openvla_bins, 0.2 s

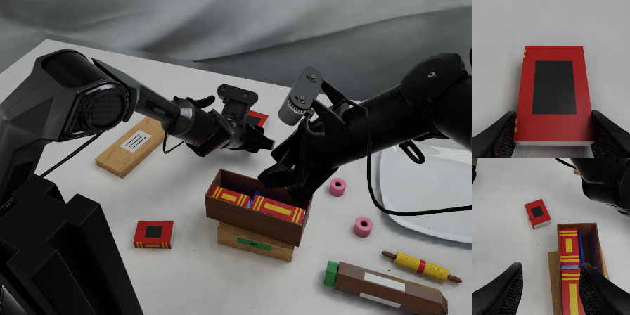R 53 11 536, -66 32 68, 39 -62 68, 43. L 19 -53 878, 30 -5 95, 92 30 -27, 54. Camera 616, 0 -70 -72

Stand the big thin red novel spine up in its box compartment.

128 128 128 128 128 128 108 119 113 98 155 129 161 109
